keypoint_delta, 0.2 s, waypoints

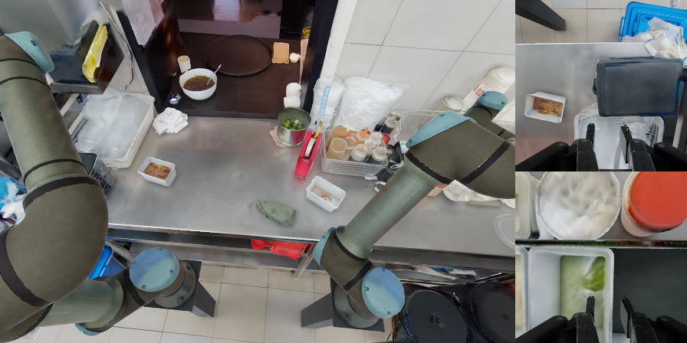R 820 868 654, 11 99 -2, -99 11 11, 30. L -609 551 499, 2 99 17, -100 0 9, 30. Camera 957, 2 84 55, 100 -2 0

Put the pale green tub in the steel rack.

R481454498505500502496501501 L500500500495500500504500499
